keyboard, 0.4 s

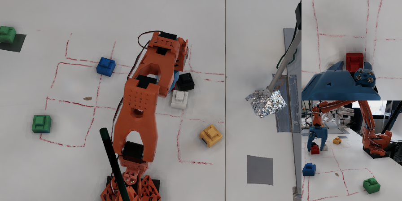R 38 747 445, 4 100 -2, 8 1 100, 37. Camera 763, 0 88 47, 100 0 0

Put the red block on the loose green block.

> d2 r1 x22
